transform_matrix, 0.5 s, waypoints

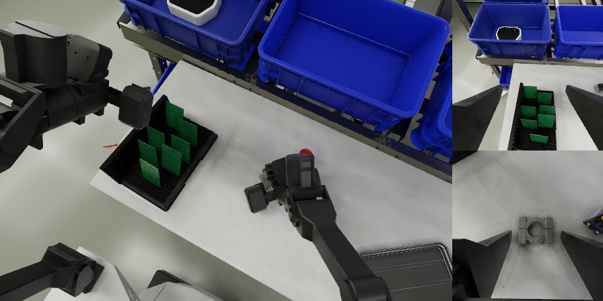R 401 -30 21, 40 38 -84, 70 -72 1, 67. L 354 295 330, 78 1 -63, 0 -100 -1, 86. Camera 142 -1 770, 35 15 -92, 42 -91 1
right matrix: 0.598 0.697 0.396 0.401 0.586 -0.717 0.377 -0.030 0.547 0.007 -0.837 0.021; gripper: 0.067
left matrix: 0.632 0.003 0.775 0.354 -0.003 -1.000 0.007 0.295 0.775 -0.007 -0.632 0.330; gripper: 0.086

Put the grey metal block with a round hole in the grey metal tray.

right matrix: 0.596 0.697 0.399 0.402 0.583 -0.717 0.381 -0.028 0.552 0.005 -0.834 0.018; gripper: 0.038
left matrix: 0.631 0.003 0.776 0.354 -0.002 -1.000 0.006 0.295 0.776 -0.006 -0.631 0.331
